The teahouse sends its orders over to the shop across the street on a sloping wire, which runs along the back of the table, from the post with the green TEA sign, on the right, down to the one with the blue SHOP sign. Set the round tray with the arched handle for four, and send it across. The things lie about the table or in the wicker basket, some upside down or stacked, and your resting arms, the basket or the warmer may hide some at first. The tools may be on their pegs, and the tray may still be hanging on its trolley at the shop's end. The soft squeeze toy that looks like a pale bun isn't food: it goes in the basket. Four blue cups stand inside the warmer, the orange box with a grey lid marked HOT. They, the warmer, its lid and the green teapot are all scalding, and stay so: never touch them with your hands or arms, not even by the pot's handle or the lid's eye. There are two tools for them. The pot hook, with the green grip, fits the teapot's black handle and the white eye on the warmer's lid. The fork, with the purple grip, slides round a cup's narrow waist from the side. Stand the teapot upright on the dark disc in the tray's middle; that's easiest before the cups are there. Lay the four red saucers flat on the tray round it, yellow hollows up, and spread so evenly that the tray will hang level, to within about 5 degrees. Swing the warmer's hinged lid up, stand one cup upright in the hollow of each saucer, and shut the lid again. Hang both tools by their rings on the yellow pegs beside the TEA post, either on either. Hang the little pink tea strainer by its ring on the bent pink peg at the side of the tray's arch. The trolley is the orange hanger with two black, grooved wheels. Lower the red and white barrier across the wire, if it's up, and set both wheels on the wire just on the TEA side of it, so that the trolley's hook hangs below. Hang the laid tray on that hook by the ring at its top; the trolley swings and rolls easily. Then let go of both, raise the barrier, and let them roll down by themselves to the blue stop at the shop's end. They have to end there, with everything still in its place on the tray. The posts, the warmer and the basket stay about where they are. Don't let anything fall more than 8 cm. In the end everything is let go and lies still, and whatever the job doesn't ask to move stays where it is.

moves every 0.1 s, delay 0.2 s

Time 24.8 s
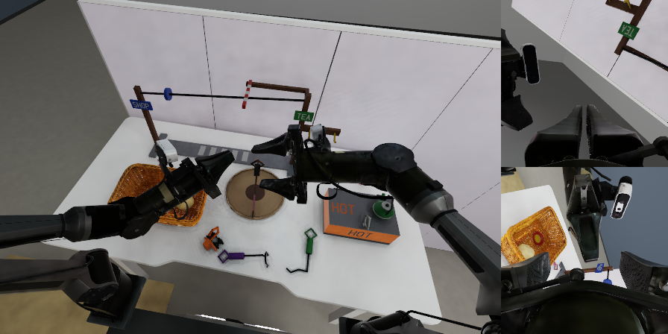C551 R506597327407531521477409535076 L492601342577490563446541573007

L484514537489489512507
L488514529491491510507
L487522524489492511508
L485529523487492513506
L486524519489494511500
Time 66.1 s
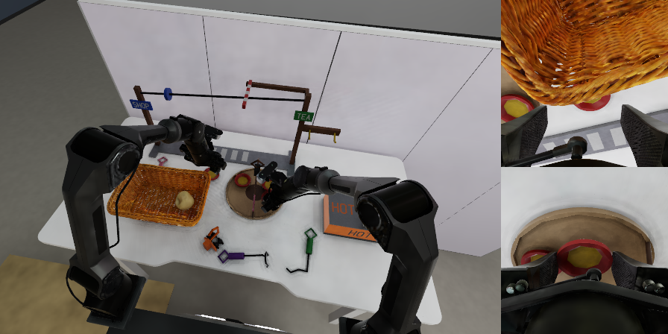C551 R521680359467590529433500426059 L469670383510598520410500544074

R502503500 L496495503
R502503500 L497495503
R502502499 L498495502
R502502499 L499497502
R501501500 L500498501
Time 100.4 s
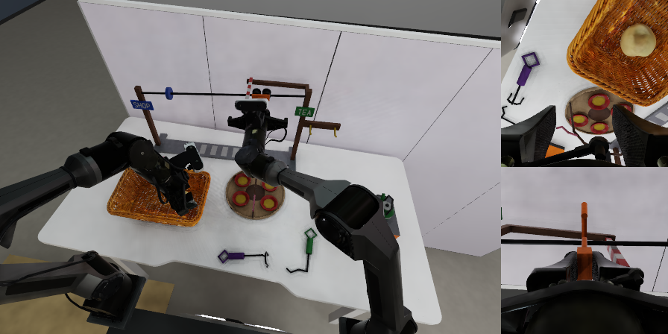C551 R511616401513505599401510512015 L465641335530594515456500590057

R498499496
R498499497
R499499498
hold
hold
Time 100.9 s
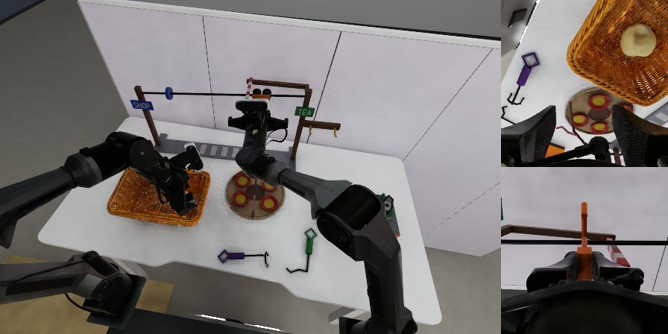C551 R511616400512505599401510512015 L465641335530594515456500590057

hold
R499500501
R499500502
R499499504
R500499506
R501499508
R501502508
R501505509
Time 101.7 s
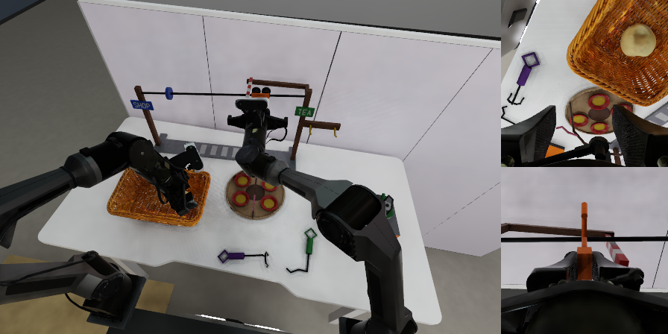C551 R510614401511504599401508511015 L465641335530594515456500590057

R502506510
R500500500500500500490
R500500500
hold
hold
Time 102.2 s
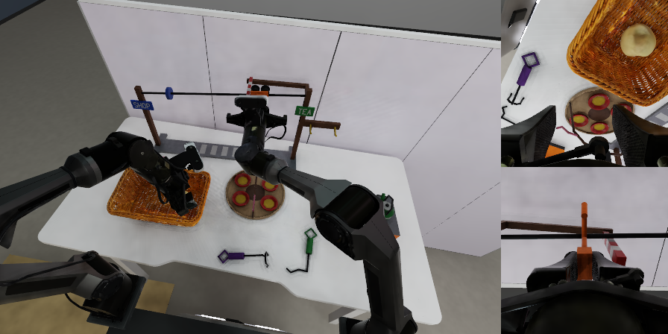C551 R510614401511504599401508511015 L465641335530594515456500590057

hold
R502502501
R502503500
R503506500
R504508499500501499490
R504506499
R505506499
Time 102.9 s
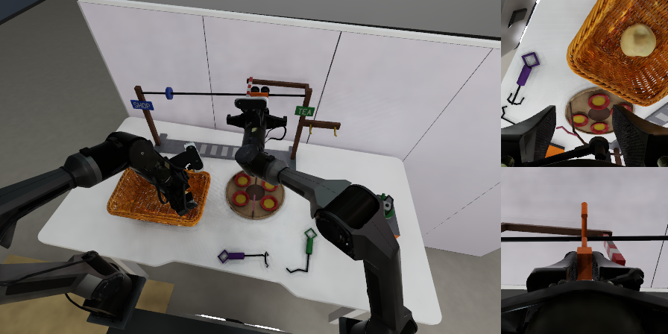C551 R510616401511505599401509510015 L465641335530594515456500590057

R507506499
R507505500
R506502502
R506499503
R505499505
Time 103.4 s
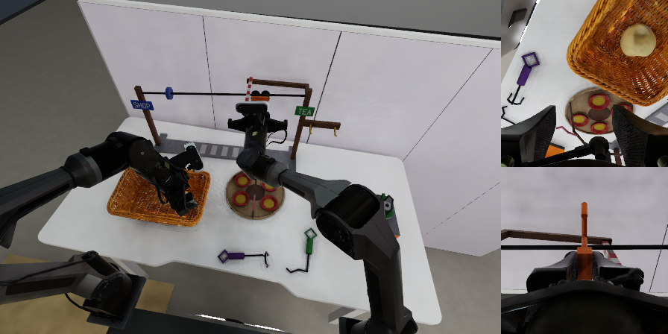C551 R511618401510505599401509510015 L465641335530594515456500590057

R504499506
R503499506
R502502506
R501504504
R500505503
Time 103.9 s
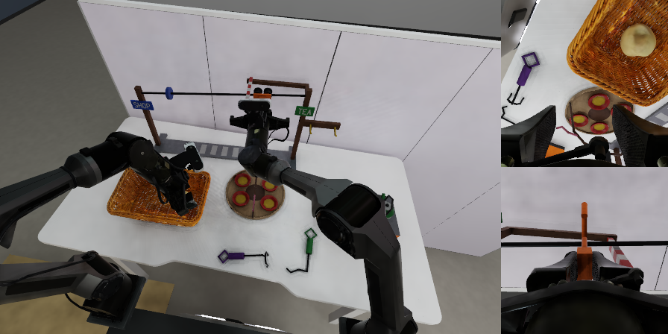C551 R512616402512503599401508511016 L465641335530594515456500590057

R499505503
R499505503
R499505502
R500505502
R500503501
hold
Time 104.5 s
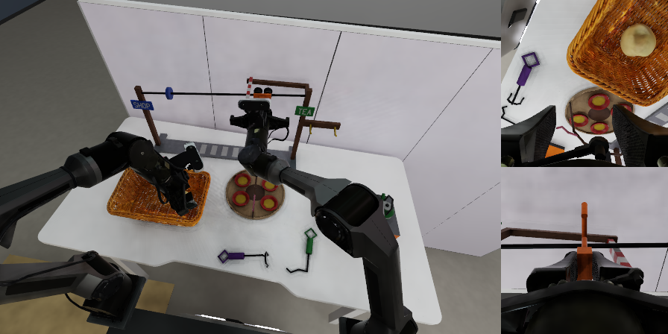C551 R512617403512504599401508511016 L465641335530594515456500590057

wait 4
R500499501
R500498501499501500490
R500498503
R500498504
R500499505
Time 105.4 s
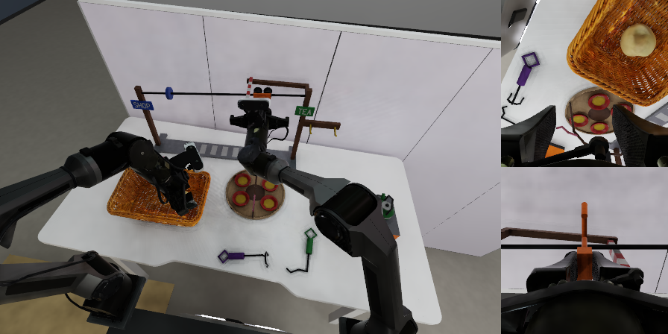C551 R512616404513504599401509512016 L465641335530594515456500590057

R501500505
R502500506
R502500506
R501500505
R501499504
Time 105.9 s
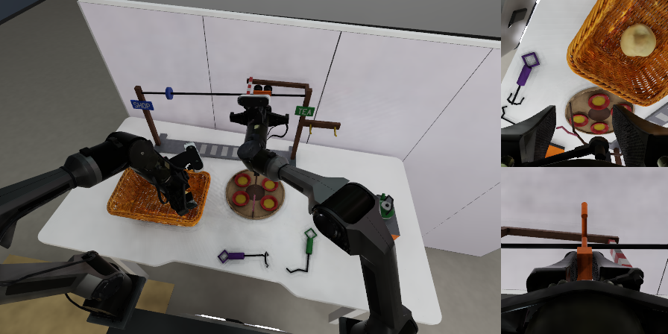C551 R512616406513504599401509512016 L465641335530594515456500590057

hold
hold
hold
hold
R500500500
